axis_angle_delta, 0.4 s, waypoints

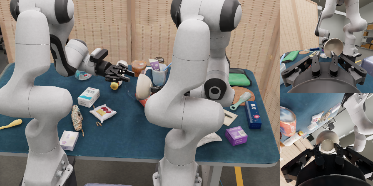R 338 -133 189, 12 99 -3, -84 11 53, 49. L 416 -8 193, -33 -94 -4, -94 33 1, 40. Camera -871 -207 1088, 79 9 -61, 11 -99 0

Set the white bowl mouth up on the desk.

right position: 0.5 0.2 1.2; rotation: 0.59 -0.77 -0.25 2.3; gripper: 3.8
left position: 0.8 -0.6 0.8; rotation: -0.96 0.28 0.04 2.8; gripper: 4.0
